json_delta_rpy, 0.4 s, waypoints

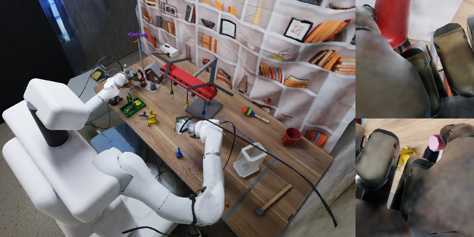R 453 -94 190, 65 33 -68, 46 -89 1, 11, tips -38 -151 238, -39 -170 239, -18 -139 143, 9 -133 147, 29 -139 138. L 599 480 61, 48 -27 -84, 54 84 3, 32, tips -14 153 232, -15 195 232, 1 151 133, 23 148 131, 42 154 122. Camera -56 -562 1185, 42 43 -80, 72 -70 0

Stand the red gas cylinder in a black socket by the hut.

{"right": {"position": {"x": 0.2, "y": 0.0, "z": 0.3}, "grip": 0.00, "thumb": {"thumb_x": -0.1, "thumb_y": 0.2, "thumb_z": 0.1}, "index": {"index_x": 0.0, "index_y": 0.2, "index_z": -0.1}, "ring": {"ring_x": 0.0, "ring_y": -0.1, "ring_z": -0.1}}, "left": {"position": {"x": -0.8, "y": -1.0, "z": -5.2}, "rotation": {"roll": -0.5, "pitch": 0.4, "yaw": 0.0}, "grip": 0.47, "thumb": {"thumb_x": -1.6, "thumb_y": -4.6, "thumb_z": 1.1}, "index": {"index_x": -0.9, "index_y": 3.7, "index_z": 0.6}}}
